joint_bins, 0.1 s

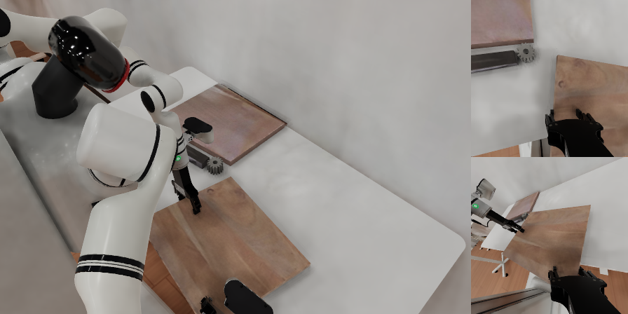R joints -50 77 -109 -89 121 48 -79, 58 -308 61, 42 46 -78, 16 -89 -44, 59. L joints -73 -108 153 86 -67 -63 -87, 213 -40 68, -3 -20 -98, -11 -97 20, 59. Camera -174 -562 894, 52 47 -71, 68 -73 1

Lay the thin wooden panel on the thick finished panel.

136 124 124 120 122 120 143 255 129 132 127 128 128 128 130 255
